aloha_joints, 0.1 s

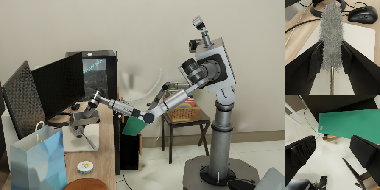R joints 118 -89 -58 -77 10 53 -9, 615 -424 -220, 50 -3 -87, -2 -100 2, 72. L joints 18 56 -103 -53 -52 77 52, 838 474 66, 51 -49 -71, -75 -66 -8, 30. Base. Camera 163 1961 839, 19 -92 -34, -98 -20 0
[0.311, 0.983, -1.792, -0.927, -0.912, 1.343, 0.911, 0.41, 2.063, -1.552, -1.008, -1.349, 0.168, 0.917, -0.154, 1.00, 0.000, 0.000, 0.000]

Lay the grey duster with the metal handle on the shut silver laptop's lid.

[0.322, 0.982, -1.804, -0.897, -0.916, 1.321, 0.944, 0.00, 2.063, -1.552, -1.008, -1.349, 0.168, 0.917, -0.154, 1.00, 0.000, 0.000, 0.000]
